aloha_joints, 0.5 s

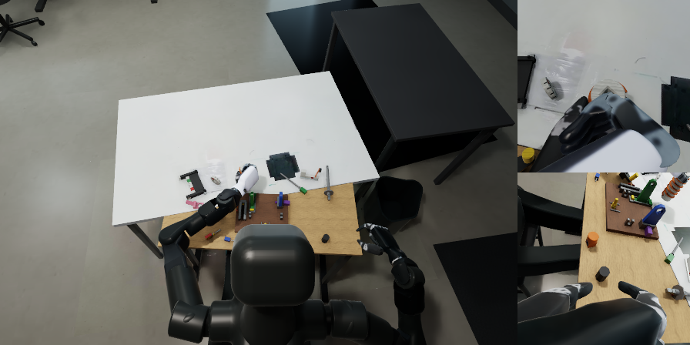R joints 9 -45 -37 -39 -3 22 52, 296 -346 196, 24 70 -67, 96 -5 28, 28, tips -22 105 164, -24 154 181, -27 98 112, -47 103 114, -64 103 107. L joints -59 30 -58 13 102 -6 -15, 622 82 129, 65 28 -71, 39 -92 0, 45, tips 48 103 159, 50 171 163, 42 111 103, 62 113 95, 77 117 89. Camera -90 27 1272, 52 -1 -85, -1 -100 0
[-1.026, 0.518, -1.016, 0.218, 1.772, -0.105, -0.259, 0.62, 0.048, 0.103, 0.159, 0.050, 0.171, 0.163, 0.042, 0.111, 0.103, 0.062, 0.113, 0.095, 0.077, 0.117, 0.089, 0.164, -0.792, -0.640, -0.682, -0.051, 0.381, 0.903, 0.40, -0.022, 0.105, 0.164, -0.024, 0.154, 0.181, -0.027, 0.098, 0.112, -0.047, 0.103, 0.114, -0.064, 0.103, 0.107]

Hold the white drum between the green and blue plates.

[-0.996, 0.521, -0.968, 0.184, 1.717, -0.076, -0.259, 0.00, 0.048, 0.103, 0.159, 0.050, 0.170, 0.163, 0.042, 0.111, 0.103, 0.062, 0.113, 0.095, 0.077, 0.117, 0.089, 0.108, -0.860, -0.665, -0.599, 0.048, 0.352, 0.930, 0.35, -0.022, 0.106, 0.164, -0.024, 0.154, 0.181, -0.027, 0.098, 0.112, -0.047, 0.103, 0.114, -0.064, 0.103, 0.107]
